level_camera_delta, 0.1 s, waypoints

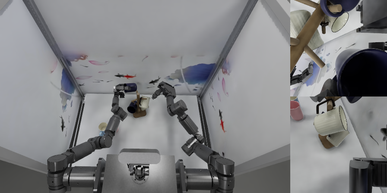R 114 1111 738, -64 77 0, -52 -43 -74, 124, tips -62 -27 152, -103 -169 146, -78 -190 142, -6 -90 64. L -133 1163 825, 97 -1 24, -14 80 59, 72, tips -57 71 136, -77 161 130, -45 167 130, -11 105 32. Camera 1418, 1 84 54, 100 -1 0

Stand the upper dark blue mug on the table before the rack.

R500500500500499500500t500500500i500500500m500500500 L483498504507504506483t499499501i501499500m500499500
